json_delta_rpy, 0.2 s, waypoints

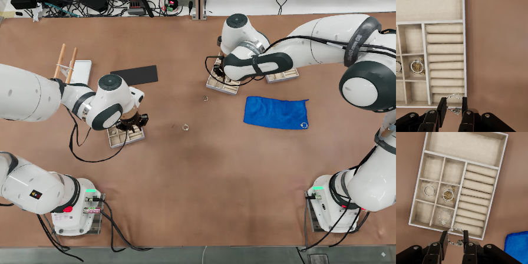R 508 -119 90, 3 -2 -100, -13 -99 1, 26. L 273 291 65, -5 1 -100, 29 -96 -3, 26. Camera -113 14 1035, 35 1 -93, -1 -100 -1

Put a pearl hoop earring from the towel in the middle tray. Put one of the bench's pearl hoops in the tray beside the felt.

{"right": {"position": {"x": 28.0, "y": 55.7, "z": -16.4}, "rotation": {"roll": 0.7, "pitch": 1.6, "yaw": -11.3}, "grip": 0.00}, "left": {"position": {"x": -21.8, "y": 58.3, "z": 8.4}, "rotation": {"roll": -0.5, "pitch": -2.0, "yaw": 0.5}, "grip": 0.00}}
